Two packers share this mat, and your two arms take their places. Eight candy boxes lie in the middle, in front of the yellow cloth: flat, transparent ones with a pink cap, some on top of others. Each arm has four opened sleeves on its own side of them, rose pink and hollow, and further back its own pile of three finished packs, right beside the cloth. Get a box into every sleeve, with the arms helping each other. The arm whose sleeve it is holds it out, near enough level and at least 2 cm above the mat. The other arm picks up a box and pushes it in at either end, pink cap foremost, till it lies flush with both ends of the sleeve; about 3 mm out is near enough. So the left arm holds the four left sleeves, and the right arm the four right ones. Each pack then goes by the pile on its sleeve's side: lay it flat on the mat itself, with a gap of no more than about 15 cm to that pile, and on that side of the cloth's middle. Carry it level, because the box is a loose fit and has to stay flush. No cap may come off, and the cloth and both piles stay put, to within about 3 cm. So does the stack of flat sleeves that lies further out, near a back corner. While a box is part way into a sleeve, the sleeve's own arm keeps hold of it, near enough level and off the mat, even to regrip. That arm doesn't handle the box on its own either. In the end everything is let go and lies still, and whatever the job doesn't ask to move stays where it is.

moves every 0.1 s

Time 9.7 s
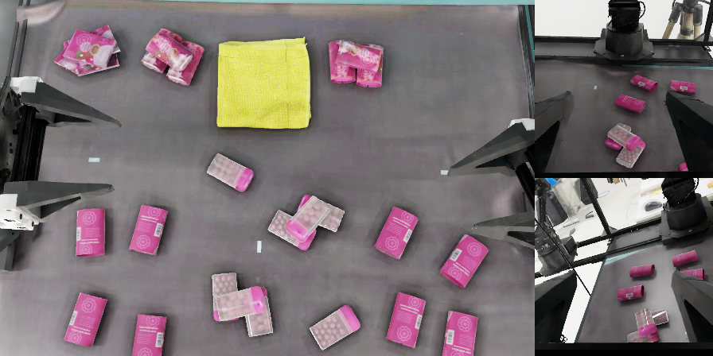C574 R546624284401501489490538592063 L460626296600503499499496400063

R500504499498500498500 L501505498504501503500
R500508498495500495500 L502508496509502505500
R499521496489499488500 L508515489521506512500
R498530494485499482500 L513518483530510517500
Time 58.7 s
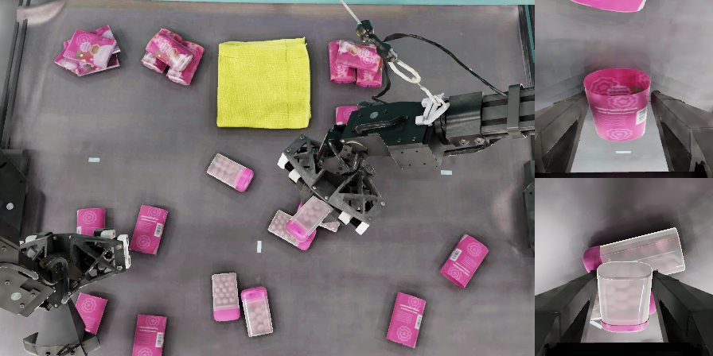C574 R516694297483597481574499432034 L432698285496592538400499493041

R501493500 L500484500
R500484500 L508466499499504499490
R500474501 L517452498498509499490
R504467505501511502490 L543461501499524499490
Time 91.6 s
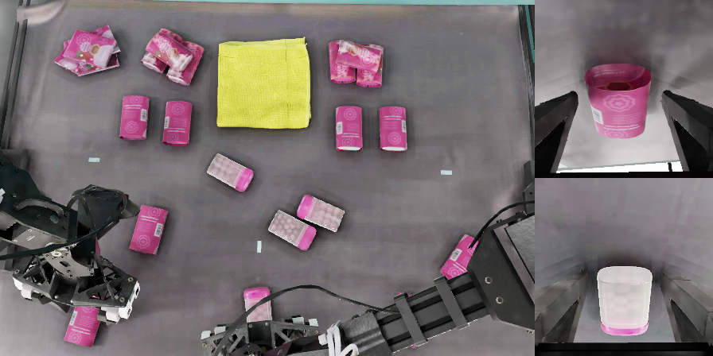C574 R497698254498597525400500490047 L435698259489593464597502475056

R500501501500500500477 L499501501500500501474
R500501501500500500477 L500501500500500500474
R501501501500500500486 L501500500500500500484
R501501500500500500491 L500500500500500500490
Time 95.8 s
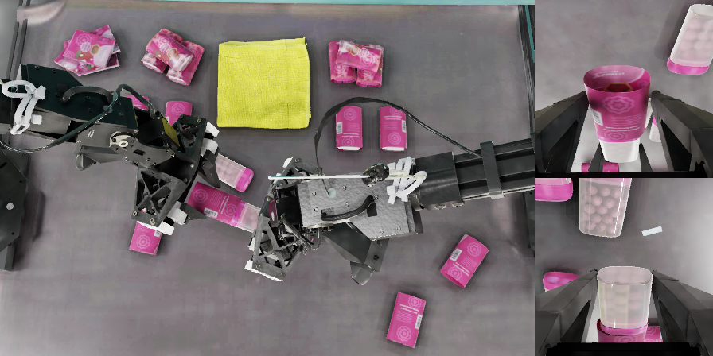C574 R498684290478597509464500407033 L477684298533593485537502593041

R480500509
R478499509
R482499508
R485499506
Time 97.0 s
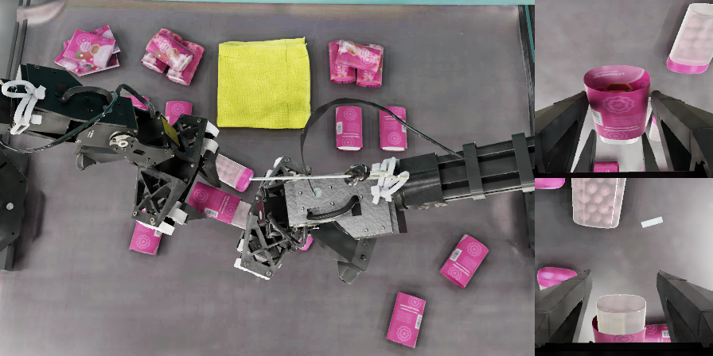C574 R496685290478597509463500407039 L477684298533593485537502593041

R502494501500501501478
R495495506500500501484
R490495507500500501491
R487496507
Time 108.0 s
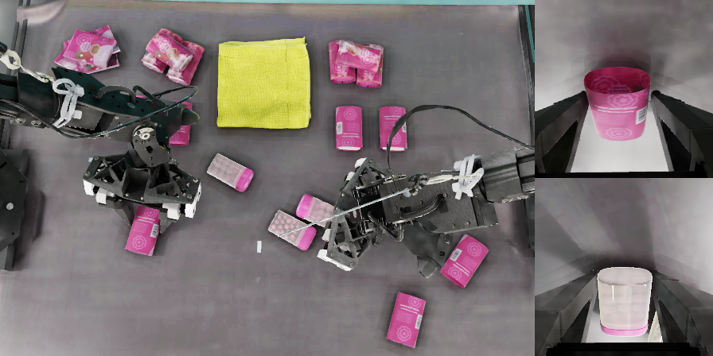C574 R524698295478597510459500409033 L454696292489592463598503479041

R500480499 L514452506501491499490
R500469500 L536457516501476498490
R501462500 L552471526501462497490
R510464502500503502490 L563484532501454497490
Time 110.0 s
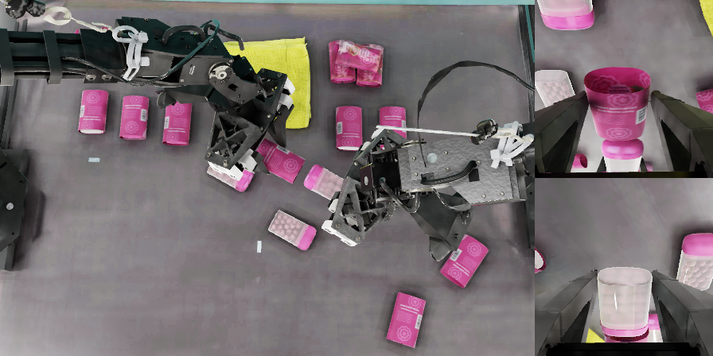C574 R526683301479597512449500414033 L500685315531593480549503587041

L501497500
L501497500
L501497500
hold
hold
L500498499
L500498499
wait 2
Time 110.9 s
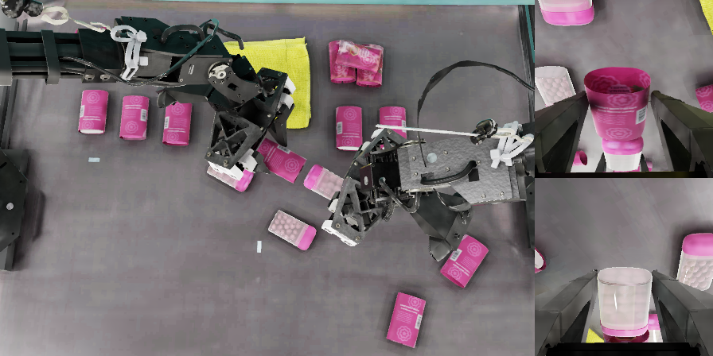C574 R526683301479597512449500414033 L501684315531593480549502587041

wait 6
R497500501
R494501502500499500490
R492501504
R492500505
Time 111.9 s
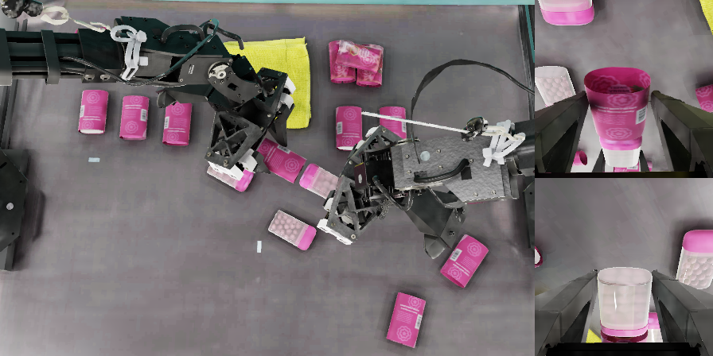C574 R524683302480597512450500413033 L501684315531593480549502587041

R491499505
R491498505
R487499507
R484500509
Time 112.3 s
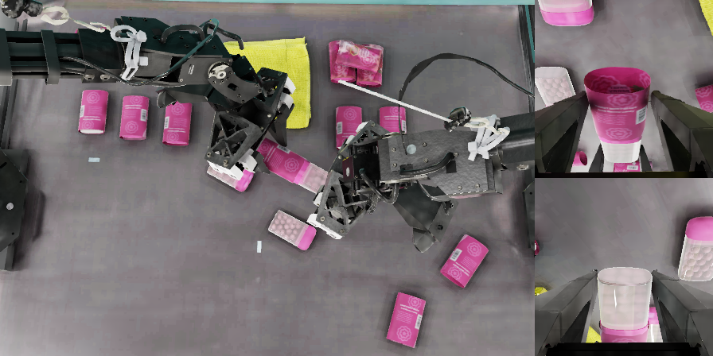C574 R521683304480597512450501413033 L501684315531593480549502587041

R479500511
R478499512
R482500509
R485499508
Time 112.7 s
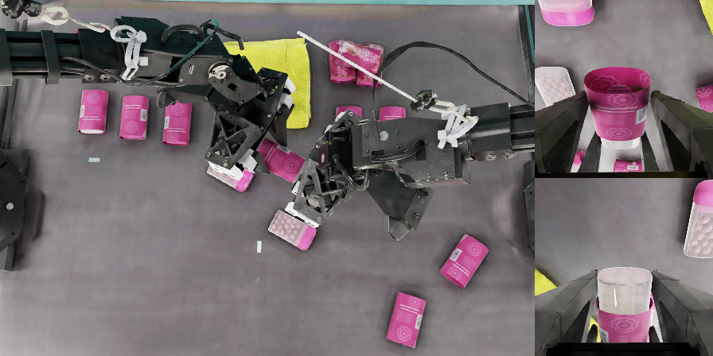C574 R514684307480597512450501413033 L501684315531593480549502587041

R490498505499499501515
R495498503499500501515
R503498496500500501511
R509498490
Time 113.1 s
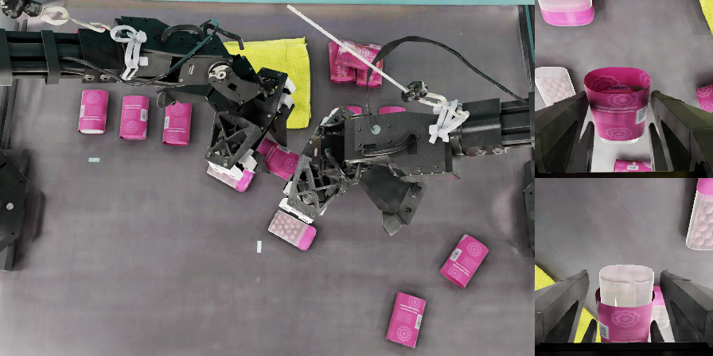C574 R513684308480597512450500413047 L501684315531593480549502587041

R515498486
R520496485500500501500
R516496488499501501487
R511496492499501501487
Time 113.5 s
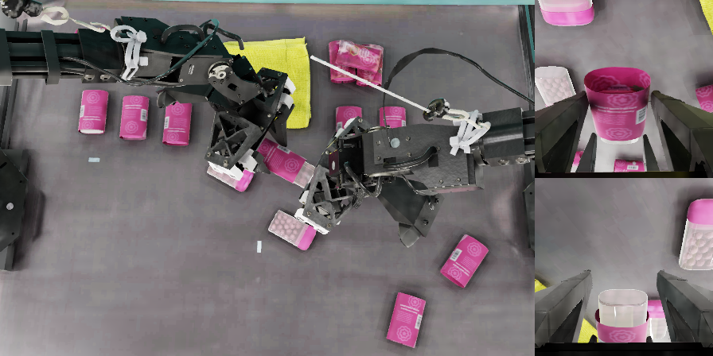C574 R518684305480597512450500413039 L501684315531593480549502587041

R503498499500500501478
R496497504500500501484
R492498506500500501491
R489498508
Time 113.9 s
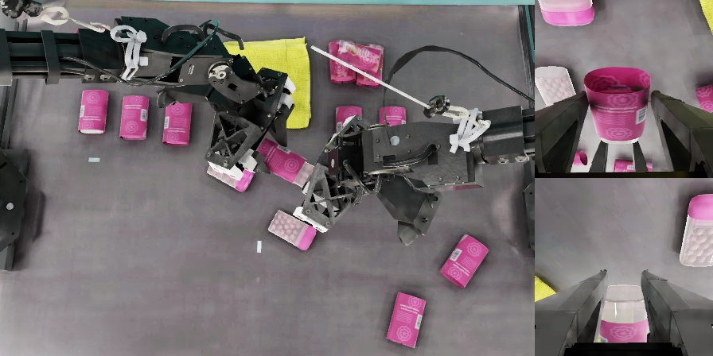C574 R517684306479597512450500413021 L501684315531593480549502587041

R487498508
R487498507
R489499506
R489499506
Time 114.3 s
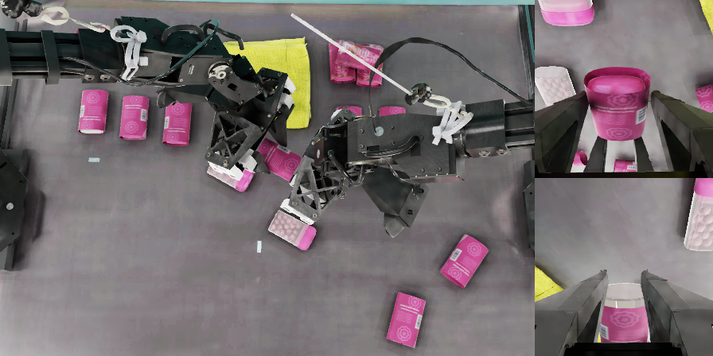C574 R513684308479597512450500413021 L501684315531593480549502587041

R492498504
R493498504
R500497500
R506496497
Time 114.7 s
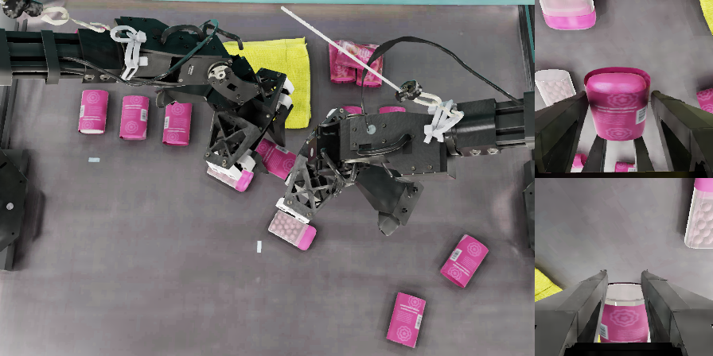C574 R512685308480597511450500413021 L500684315530593480549502587041

R506496497 L502499500
R505495497
R503496498 L501498500
R503496498
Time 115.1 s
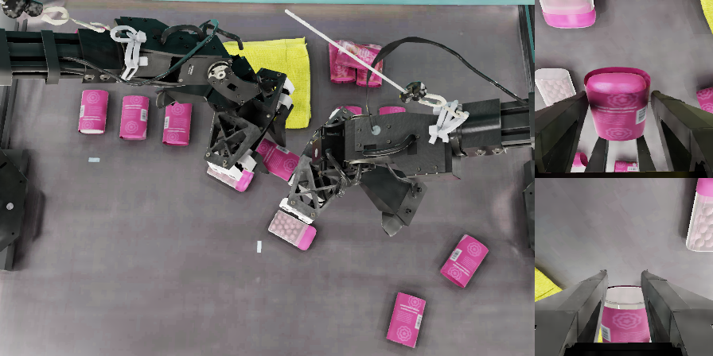C574 R513684308480597511450500413021 L500684315531593480549503587041

R502496498
R502496499
R501497498
R501498498
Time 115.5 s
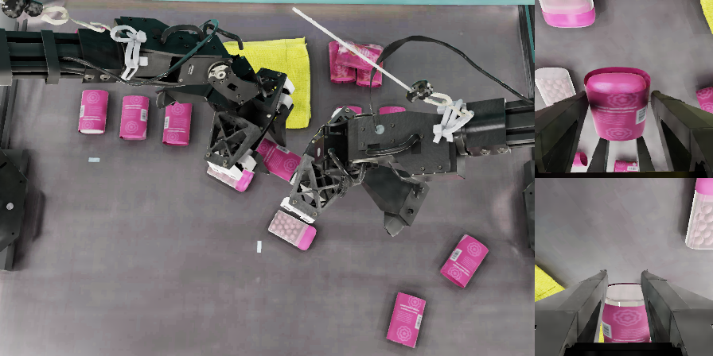C574 R513684308479597511449499414021 L500684315531593480549502587041

hold
hold
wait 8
R506500496 L494500500500505500490
R511500493 L488500499500510500490
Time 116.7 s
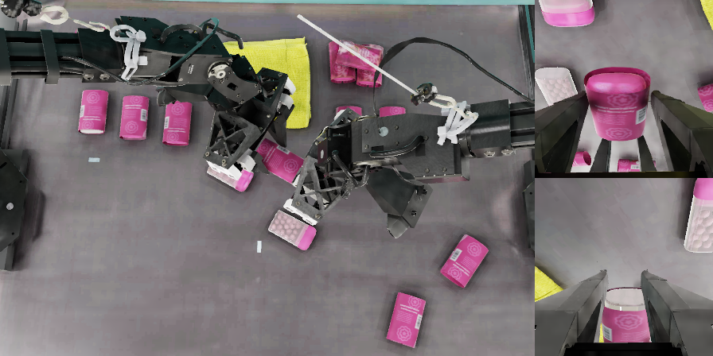C574 R515683307479597511449499414021 L500684314531593479553501585041

R521501477501510500505 L471501499500522500490
R529501464501520501505 L455504499500531501490
R534503448502531501512 L442503500499538502490
R535503440504538501509 L436504499499543502490
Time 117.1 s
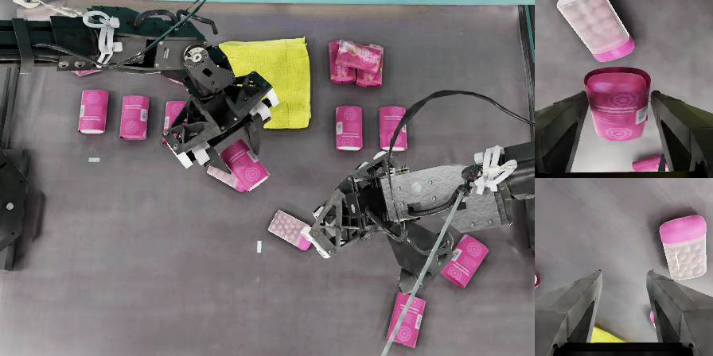C574 R524683293482597518424498435030 L487683313521593469584499555041

R535504437505541501514 L435504497498544503490
R535504437506542500510 L435505497499543503490
R536505438506543499514 L446516498499535503490
R534505438506544499510 L457525499499526503490
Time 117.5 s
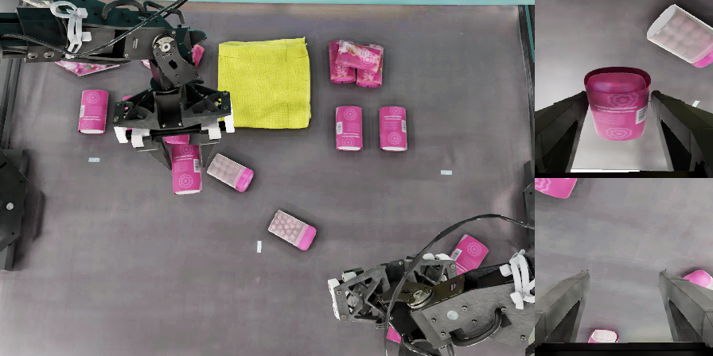C574 R537684270494595531401499486047 L469684312503593463600499507041

R530505441505540498512 L473535500499513503490
R527504445504537498508 L484541500499504503490
R519504460503527498507 L490538500499500504490
R513503472502518498500 L492531500498499504490
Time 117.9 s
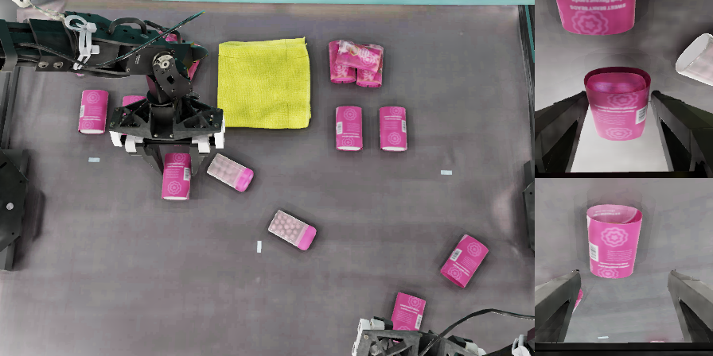C574 R547685253509593535404499527059 L465694312500593463600499498041

R505502486501509498500 L492520499498500503490
R501502494500504499500 L491515499498499504490
R498502497 L492511500498499503490
R498502498 L492510499498499504490
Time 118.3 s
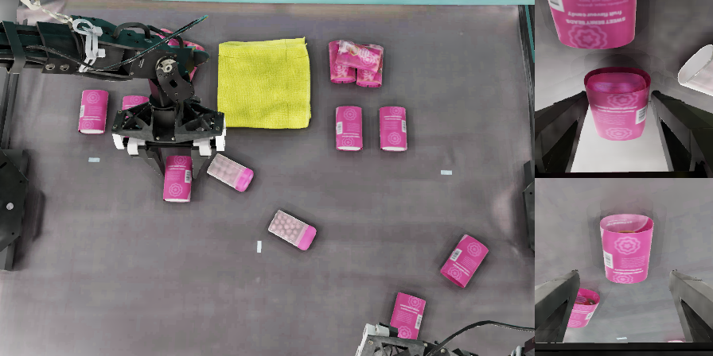C574 R548685251512593535405500533059 L465696312500593463600499498041

R498502498 L491510499498499504490
R498502498 L492509500498499503490
R498501499 L493507500
L496504500
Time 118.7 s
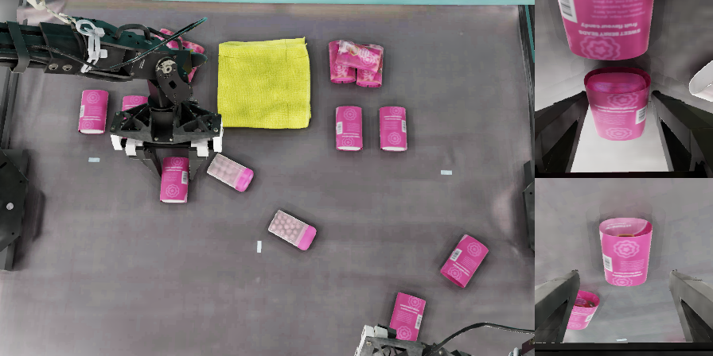C574 R548686250512593535406500533059 L464698312498592462600501499041

L498502500
hold
hold
hold
L499500500500500500517
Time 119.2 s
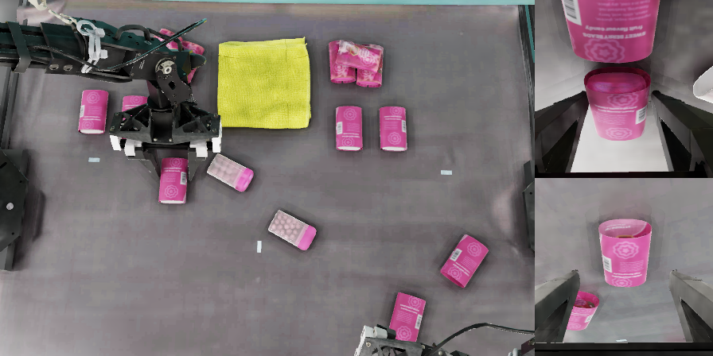C574 R547686250512593535406500533059 L463698312498592461600502499043

L500499500501500500517
L500492501500500501512
L501484501
L507470504502491500500
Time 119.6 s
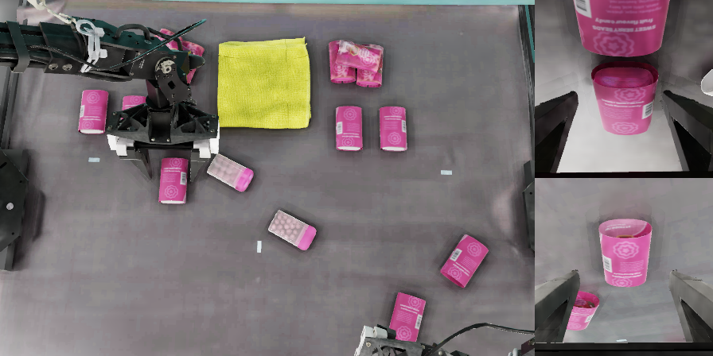C574 R548686250512593535406500533059 L462696311496592460600504500056

L514457508504482498500
L521464509506468498500
L526476510507459498500
L528489509507454499500
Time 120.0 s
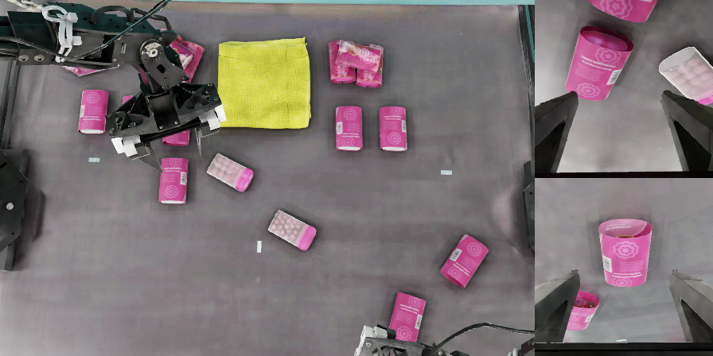C574 R548686250512593535406500533059 L468687315510594468591505542056

L526495505506454500500
L524497502506458501500
L522498501505463501500
L516497500504474501500
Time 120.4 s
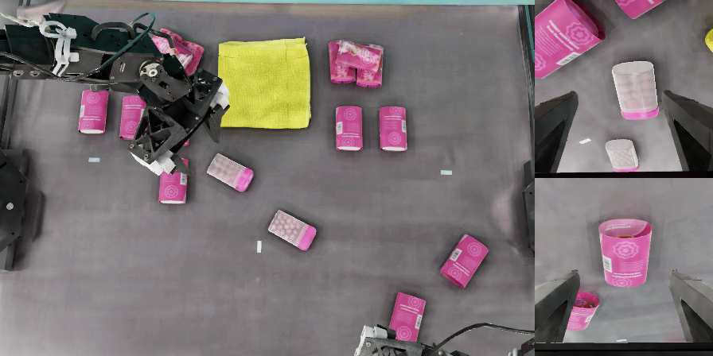C574 R548686250512593535406500533059 L474688317519597482557504582056

L513496500503483500500
L509496500502492499500
L508495499502498498500
L507494499
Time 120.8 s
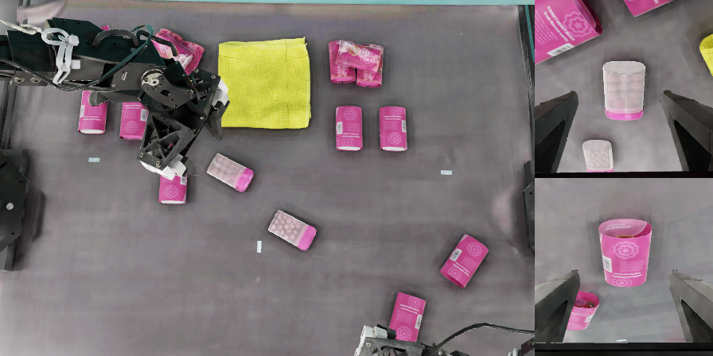C574 R548686250512593535406500533059 L475688317520597486547503588056

L506495498
L506494498
L506494498
L506495498
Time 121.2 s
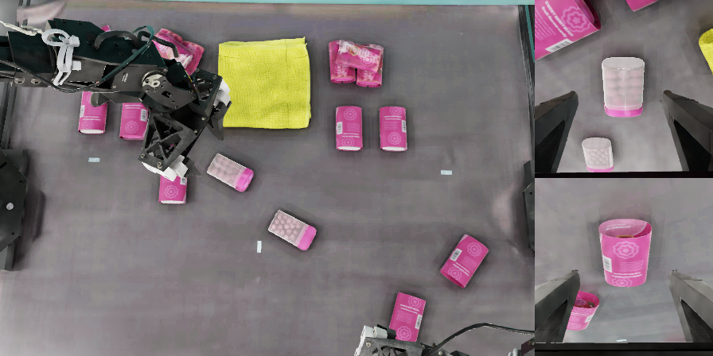C574 R548686250512593535406500533059 L476688317520597487547502588056

L503497498
L502497500
L501497500
hold
